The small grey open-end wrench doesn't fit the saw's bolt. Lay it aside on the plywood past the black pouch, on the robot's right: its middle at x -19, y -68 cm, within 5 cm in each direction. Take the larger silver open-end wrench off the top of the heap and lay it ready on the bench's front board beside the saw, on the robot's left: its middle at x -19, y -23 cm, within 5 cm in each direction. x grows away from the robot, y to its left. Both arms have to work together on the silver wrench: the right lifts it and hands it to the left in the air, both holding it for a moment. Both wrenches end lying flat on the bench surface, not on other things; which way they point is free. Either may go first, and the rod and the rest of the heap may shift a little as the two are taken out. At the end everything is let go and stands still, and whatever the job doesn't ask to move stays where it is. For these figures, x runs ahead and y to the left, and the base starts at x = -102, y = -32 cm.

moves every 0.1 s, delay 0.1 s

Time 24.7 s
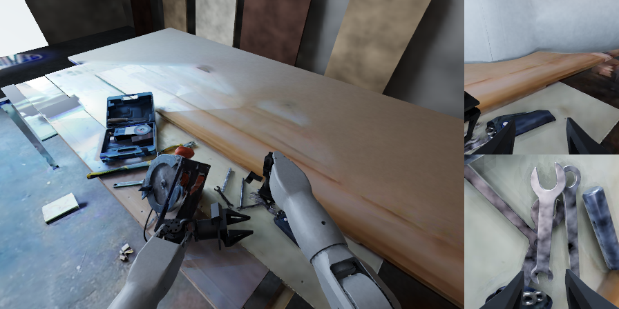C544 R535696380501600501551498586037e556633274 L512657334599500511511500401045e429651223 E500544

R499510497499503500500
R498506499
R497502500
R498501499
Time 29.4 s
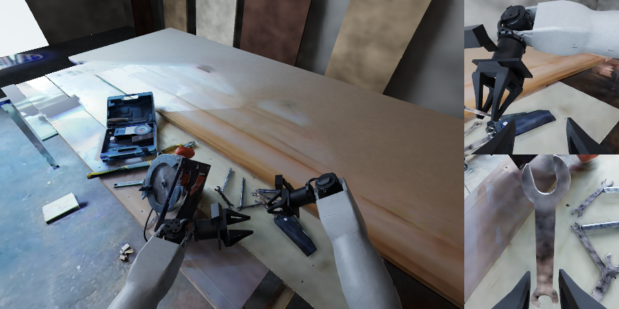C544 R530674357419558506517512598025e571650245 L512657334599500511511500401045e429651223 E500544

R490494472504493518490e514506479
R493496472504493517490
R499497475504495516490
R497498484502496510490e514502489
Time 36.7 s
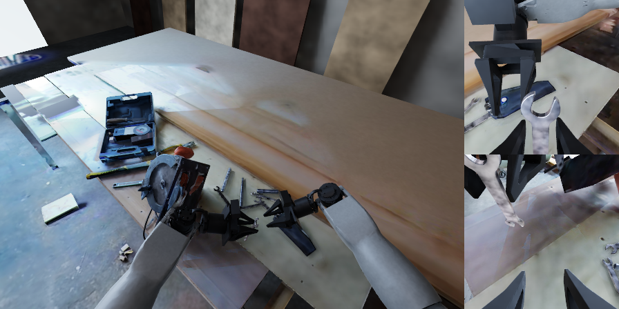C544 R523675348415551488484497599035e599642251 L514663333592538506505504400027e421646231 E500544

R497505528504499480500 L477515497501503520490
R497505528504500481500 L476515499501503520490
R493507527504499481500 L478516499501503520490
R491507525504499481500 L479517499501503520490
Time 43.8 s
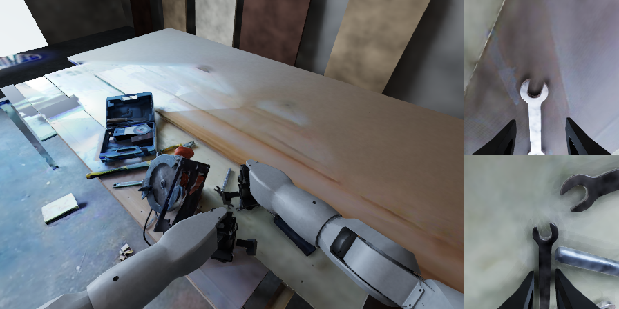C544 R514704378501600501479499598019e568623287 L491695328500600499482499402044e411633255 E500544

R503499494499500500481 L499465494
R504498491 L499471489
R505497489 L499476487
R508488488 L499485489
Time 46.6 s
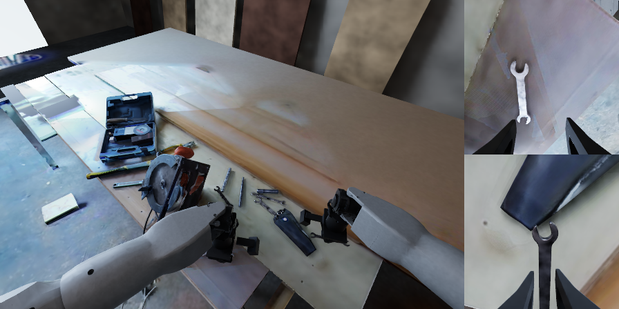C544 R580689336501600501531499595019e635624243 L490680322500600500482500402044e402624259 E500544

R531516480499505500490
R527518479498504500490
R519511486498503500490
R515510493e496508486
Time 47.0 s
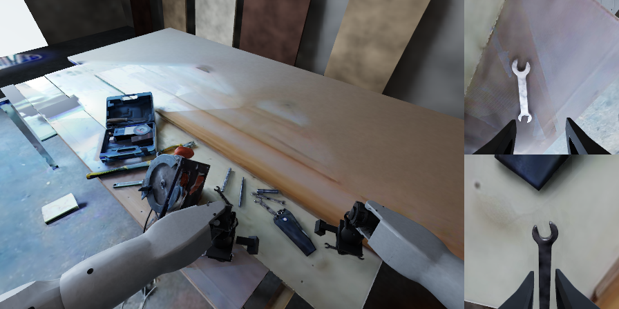C544 R590696328501600499538501593019e637626234 L490680322500600500482500402044e402624259 E500544

R512510498e492511487
R508513495
R504516490
R505510494
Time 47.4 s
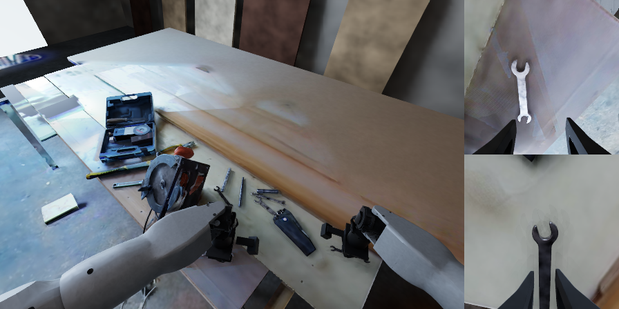C544 R594700327501600499537500593019e636628230 L490680322500600500482500402044e402624259 E500544

R506506499e492509493
R504501502e490510494
R500504500
R497508495 Le498496504
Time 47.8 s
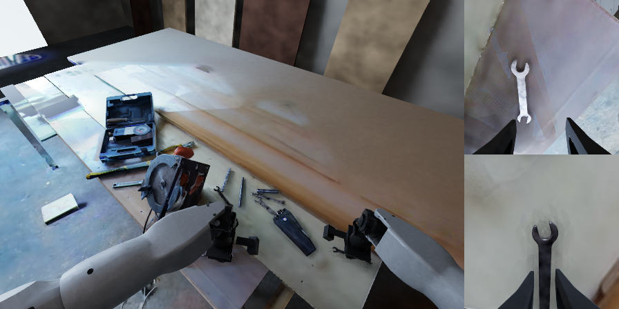C544 R596701328501600502538498593019e634630228 L490680322500600500482500402044e402624259 E500544

R501508497 Le498496504
R502506499e490509495
R501502501e490508496
R498501499
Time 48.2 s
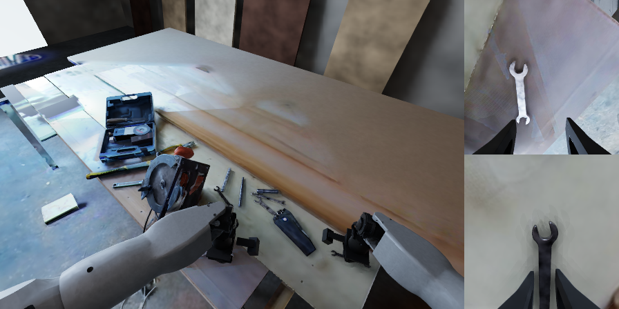C544 R596704328501600501538498593019e632632226 L490680321500600500482500402044e401623260 E500544

R498500498
hold
R501498500
hold
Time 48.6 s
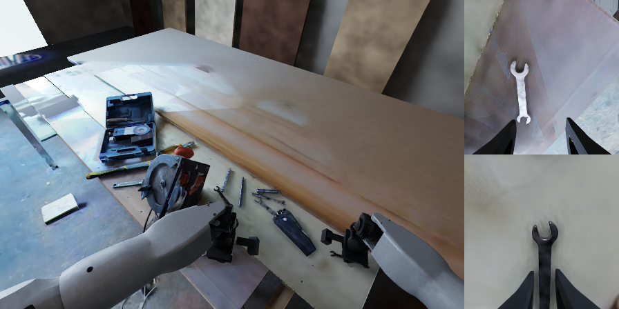C544 R595704327501600500538500593019e631633226 L490680322500600500482500402044e401623260 E500544

hold
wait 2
R501500501500500500524
R501500501500500500524
R500500500500500500521
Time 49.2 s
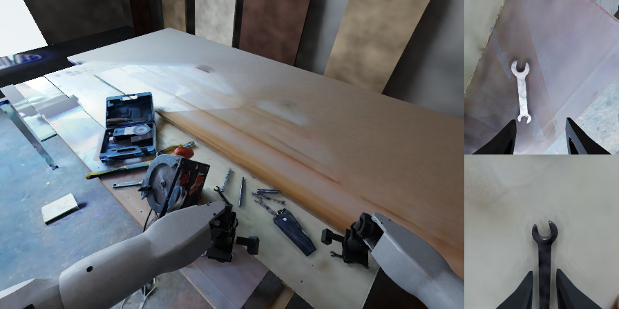C544 R595704327500600500537500593039e631633226 L490680322500600500482500402044e401623260 E500544

hold
hold
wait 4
R500495500
R500489500
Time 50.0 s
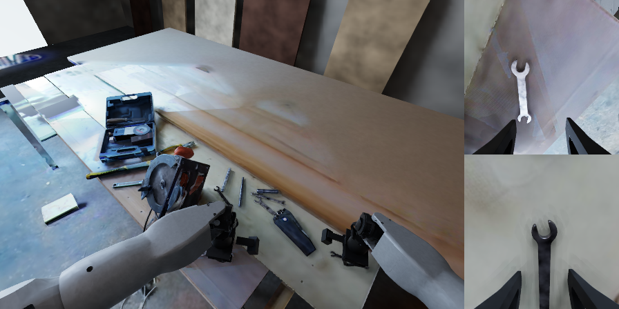C544 R595704327500600500537500593042e631633226 L490680322500600500482500402044e401623260 E500544

R501476499
R502464498
R503458497e515488497
R504458495e515487496
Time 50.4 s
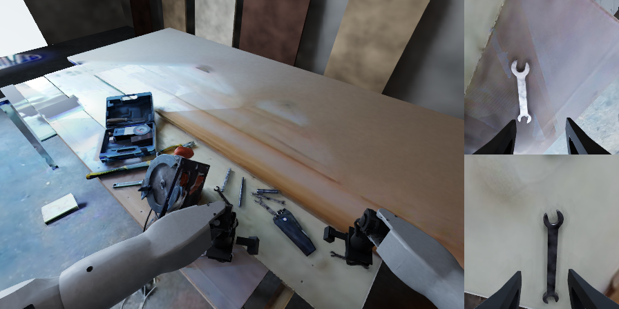C544 R595695325500600498537502593042e635630226 L490680322500600500482500402044e401623260 E500544

R501469495
R500482491
R500492494
R500498497
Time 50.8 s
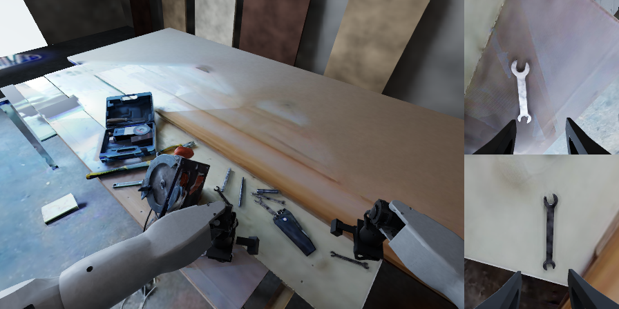C544 R596683324501600500537500593042e639627225 L490680322500600500482500402044e401623260 E500544

hold
hold
hold
hold
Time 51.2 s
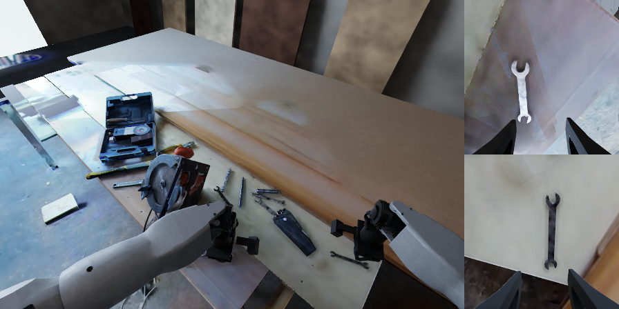C544 R596683323501600500537500593042e639626225 L490680322500600500482500402044e401623260 E500544

hold
hold
hold
hold
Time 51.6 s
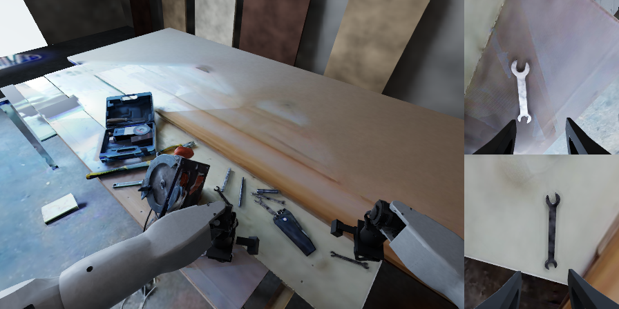C544 R596683323501600500537500593042e639626225 L490680322500600500482500402044e401623260 E500544

hold
hold
hold
hold
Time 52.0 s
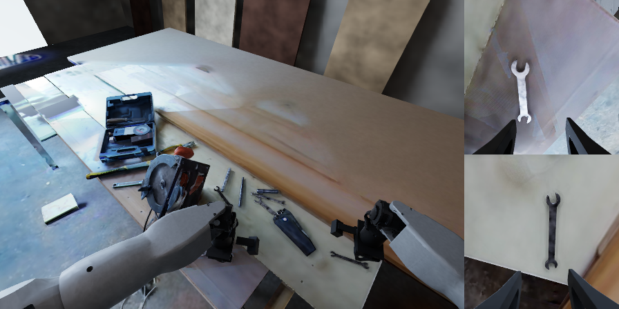C544 R596683323501600500537500593042e639626225 L490680322500600500482500402044e401623260 E500544

done
